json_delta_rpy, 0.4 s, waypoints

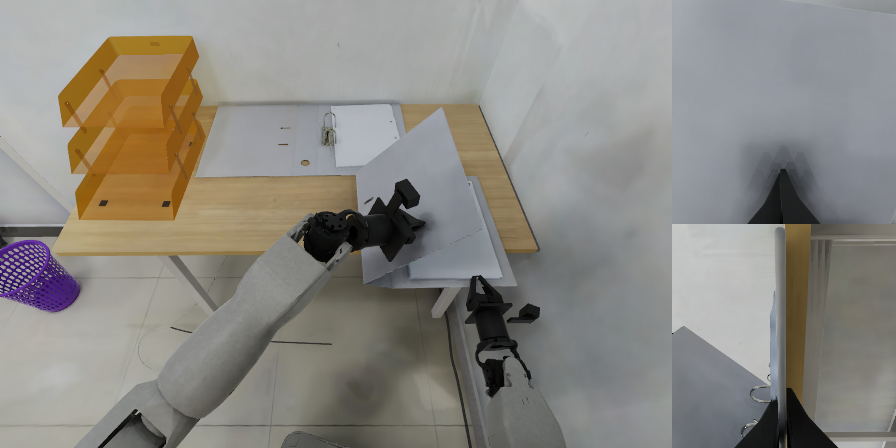R 561 -136 1, 96 28 0, 0 0 -100, 3. L 550 25 161, 58 -73 -36, -78 -63 2, 0. Base. Head 16 55. Camera 139 73 693, 56 17 -81, 27 -96 -1

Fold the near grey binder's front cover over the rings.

{"right": {"position": {"x": -3.8, "y": 13.6, "z": 5.9}, "rotation": {"roll": 0.5, "pitch": -0.7, "yaw": 1.7}, "grip": 0.27}, "left": {"position": {"x": 50.2, "y": -54.2, "z": -44.4}, "rotation": {"roll": 9.6, "pitch": 8.0, "yaw": -0.9}}, "base": {"forward": -0.2, "left": -0.2, "turn_left": 0.0}}
